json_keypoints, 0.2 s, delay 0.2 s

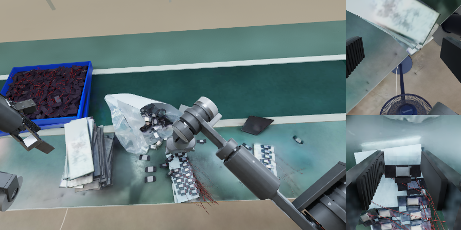R 544 24 42, 20 4 -98, 16 -99 -1, 38. L 470 373 319, -5 -4 -100, -67 -74 6, 75. Camera 297 8 753, 50 6 -86, 3 -100 -5
{"right": {"points": [519.9, 19.5, 159.9, 539.3, 53.3, 42.7, 548.8, -4.3, 42.2]}, "left": {"points": [476.6, 377.6, 439.1, 438.5, 338.2, 322.4, 501.8, 408.2, 316.3]}}

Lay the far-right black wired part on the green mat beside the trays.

{"right": {"points": [521.1, 17.3, 170.0, 542.5, 49.0, 53.0, 551.6, -4.6, 52.8]}, "left": {"points": [476.7, 375.6, 438.9, 438.9, 336.1, 322.1, 502.2, 406.2, 316.2]}}
